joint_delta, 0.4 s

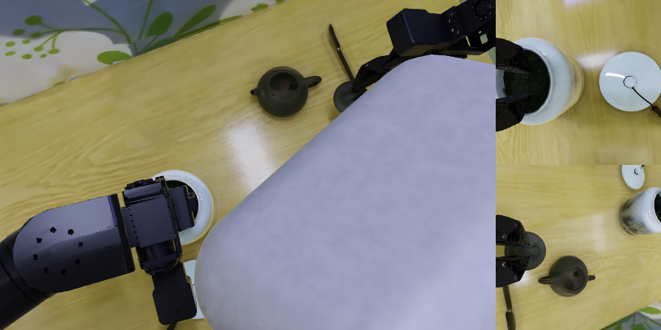R joints 29 -46 -6 -137 10 38 69, 269 -222 112, 13 51 -85, 97 -24 0, 9. L joints -56 57 -92 -133 -54 -21 -78, 251 130 90, 16 -1 -99, 25 97 4, 27. Camera 137 50 879, 14 -7 -99, -46 -89 0

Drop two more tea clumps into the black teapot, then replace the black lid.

R500500500500500500500491 L500497500501500500500487
